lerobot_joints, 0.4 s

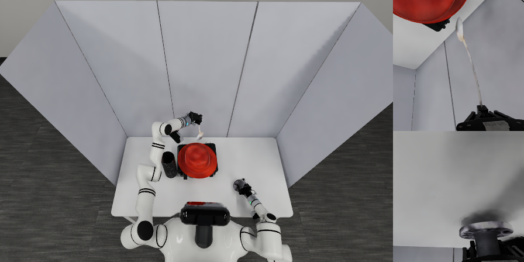R joints -12 114 -97 -58 118 29 67, 370 -267 52, 78 30 -54, -37 93 -1, 43. L joints -83 -98 67 41 -45 -64 -145, 642 23 455, 65 -53 -55, 69 71 12, 3. Camera -91 26 1430, 54 1 -84, 3 -100 0
{"right_j1.pos": -11.6, "right_j2.pos": 113.7, "right_j3.pos": -96.8, "right_j4.pos": -57.9, "right_j5.pos": 117.6, "right_j6.pos": 29.1, "right_j7.pos": 66.6, "right_grip.pos": 70, "left_j1.pos": -82.5, "left_j2.pos": -97.5, "left_j3.pos": 66.6, "left_j4.pos": 41.3, "left_j5.pos": -45.4, "left_j6.pos": -64.3, "left_j7.pos": -145.2, "left_grip.pos": 4}

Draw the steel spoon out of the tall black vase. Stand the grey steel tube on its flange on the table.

{"right_j1.pos": -8.7, "right_j2.pos": 116.8, "right_j3.pos": -91.8, "right_j4.pos": -49.8, "right_j5.pos": 120.6, "right_j6.pos": 33.6, "right_j7.pos": 58.5, "right_grip.pos": 0, "left_j1.pos": -70.9, "left_j2.pos": -103.9, "left_j3.pos": 68.9, "left_j4.pos": 62.1, "left_j5.pos": -42.0, "left_j6.pos": -69.3, "left_j7.pos": -151.4, "left_grip.pos": 0}
